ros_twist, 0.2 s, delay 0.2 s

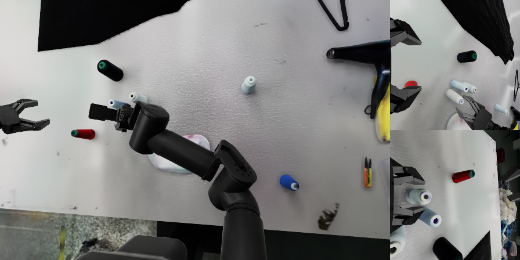R 390 215 100, 9 71 -70, 99 -13 0, 49. L 404 467 193, 38 -46 -80, -77 -63 0, 83. Camera 296 -200 792, 7 16 -98, 1 -99 -16

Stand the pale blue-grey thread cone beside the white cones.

right_twist: {linear: {x: 0.041, y: -0.273, z: 0.046}, angular: {x: 0.02, y: -0.01, z: -0.30}}
right_gripper: {position: 0.055}
left_twist: {linear: {x: 0.000, y: 0.000, z: 0.000}, angular: {x: 0.00, y: 0.00, z: 0.00}}
left_gripper: {position: 0.084}
